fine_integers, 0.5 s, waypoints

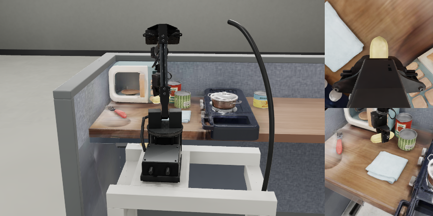R 406 48 45, -1 0 -100, 65 76 -1, 31. Camera -938 -78 473, 94 9 -33, 9 -100 -1
40629,4765,4524,-10834,-29362,53,3084

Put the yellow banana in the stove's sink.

30666,-5904,12600,-15906,-27046,-71,2580
